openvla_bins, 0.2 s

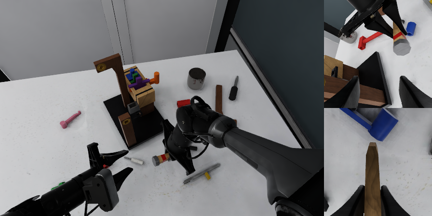R 26 144 598, -21 58 79, 42 78 -46, 15. L -98 143 521, 66 -28 70, 20 96 19, 44. Camera 646, 0 -58 -81

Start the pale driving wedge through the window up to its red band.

129 126 129 127 131 134 0 138 131 135 131 129 137 108
